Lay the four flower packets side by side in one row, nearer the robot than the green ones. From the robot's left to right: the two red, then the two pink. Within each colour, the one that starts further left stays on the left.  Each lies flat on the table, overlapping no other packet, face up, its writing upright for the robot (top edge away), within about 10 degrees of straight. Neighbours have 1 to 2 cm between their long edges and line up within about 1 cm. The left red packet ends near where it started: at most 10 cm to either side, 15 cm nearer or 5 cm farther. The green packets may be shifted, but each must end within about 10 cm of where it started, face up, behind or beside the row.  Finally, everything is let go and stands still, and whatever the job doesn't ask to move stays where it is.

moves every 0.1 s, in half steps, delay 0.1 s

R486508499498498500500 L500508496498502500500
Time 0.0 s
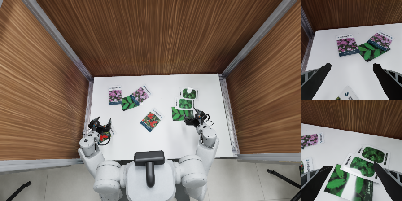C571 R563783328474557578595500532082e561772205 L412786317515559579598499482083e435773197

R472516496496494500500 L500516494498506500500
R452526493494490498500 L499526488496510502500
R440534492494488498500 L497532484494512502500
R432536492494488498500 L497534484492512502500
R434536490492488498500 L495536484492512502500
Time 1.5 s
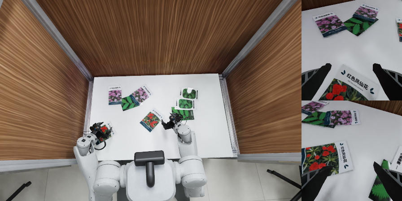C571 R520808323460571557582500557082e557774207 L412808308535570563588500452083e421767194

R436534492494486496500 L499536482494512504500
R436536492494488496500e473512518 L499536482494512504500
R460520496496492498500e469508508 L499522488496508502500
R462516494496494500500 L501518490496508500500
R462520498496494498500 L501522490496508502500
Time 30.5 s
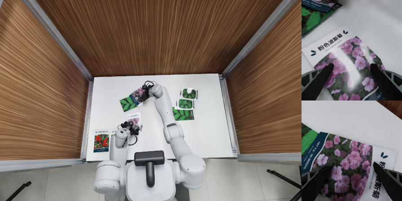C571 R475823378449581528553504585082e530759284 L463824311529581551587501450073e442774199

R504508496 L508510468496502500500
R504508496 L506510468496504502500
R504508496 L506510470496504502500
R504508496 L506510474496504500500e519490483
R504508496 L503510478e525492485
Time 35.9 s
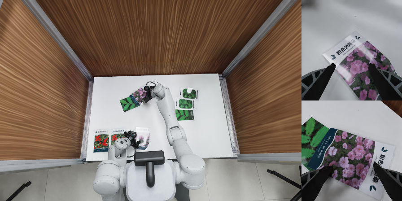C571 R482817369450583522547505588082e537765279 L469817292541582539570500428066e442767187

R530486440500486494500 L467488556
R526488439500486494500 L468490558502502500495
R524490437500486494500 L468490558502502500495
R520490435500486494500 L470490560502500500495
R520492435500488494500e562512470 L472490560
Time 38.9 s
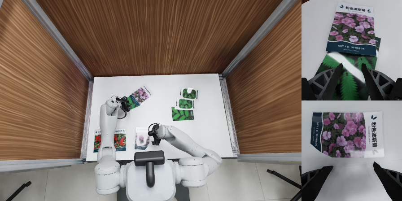C571 R495820287463593501503500600082e585767243 L451819356541582539569500428040e424774251

R497498486500496500500 L504498504
R497498490 L504498502
R497498490 L504498502
R497498490
R498498492
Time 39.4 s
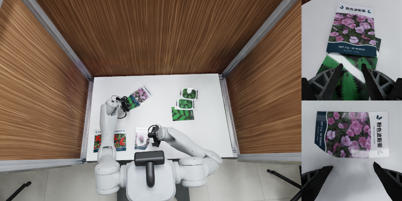C571 R495820284464593500502501600082e585767242 L452819356541582540569500428040e424774251

R498496496
R498496498
R498496498
R498496500
R498496500
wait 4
R500512500500500496500
R500524500500500492500
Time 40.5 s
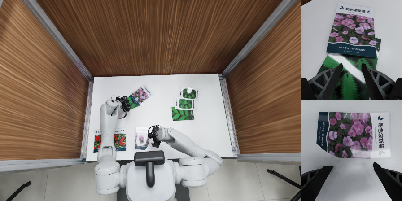C571 R495820284465594501501500600082e585767242 L452819356541582540569500428040e425774251

R500524498498502492500
R500520498498502494500
R498514498
R500512498
R496508498
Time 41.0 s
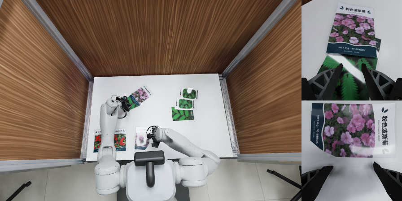C571 R495824284469595500502500600082e582769242 L452819356541582540569500428040e425774251

R492504500
R484502501
R480500503
R474500502
R472502504
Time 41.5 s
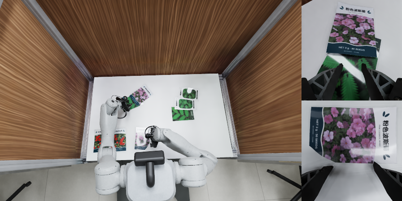C571 R491825284469595500502500600082e578771243 L452819356541582540569500428040e425774251

R470502504500496500500
R470502504
R470500504500494500500
R470500502500494500500
R472502504500494500500
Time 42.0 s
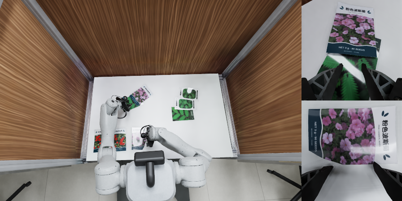C571 R483825285469595499498500600082e571774246 L452819356541582540569500428040e425774251

R470502502500494500500
R474502502
R478502501500496500500
R484502499
R488502499
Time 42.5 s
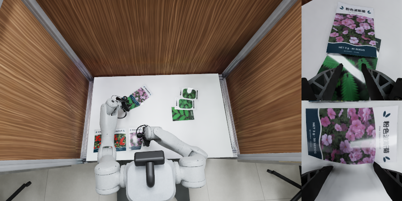C571 R477825285469595498495500600082e567775249 L452819356541582540569500428040e425774251

R494502500
hold
R504480500500500506500
R508458500499500512500
R506468502500502508500
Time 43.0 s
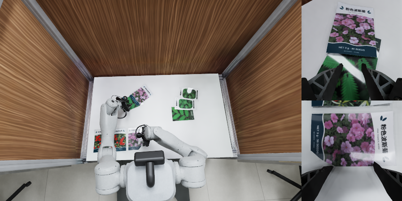C571 R477821285465594498494500600082e567775249 L452819356541582540569500428040e425774251

R502490502
hold
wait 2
R501496516500502502500
R500492532500506502500
R499490554500510504500
